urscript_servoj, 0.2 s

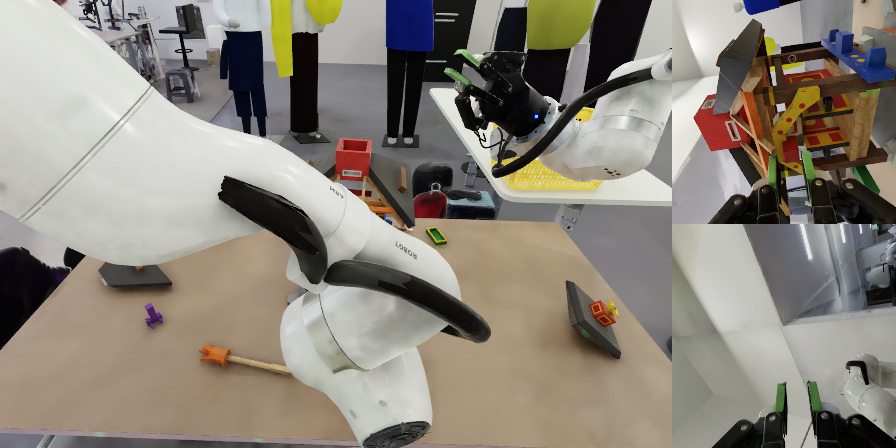R joints -1 5 -1 -124 111 65 -19, 501 -156 457, -12 85 51, -26 47 -84, 23. L joints -33 8 -38 -136 103 94 -51, 414 -2 203, 99 12 -2, -2 1 -100, 24. Camera -101 18 577, 82 1 -57, 3 -100 2
servoj([-0.0207, 0.0846, -0.0102, -2.1602, 1.9330, 1.1321, -0.3307]) # right
rq_move(189) # right
servoj([-0.5842, 0.1348, -0.6548, -2.3774, 1.7927, 1.6381, -0.8904]) # left
rq_move(184) # left

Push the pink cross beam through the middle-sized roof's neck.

servoj([-0.5977, 0.1272, -0.6650, -2.3853, 1.7680, 1.6262, -0.8905]) # left
rq_move(185) # left
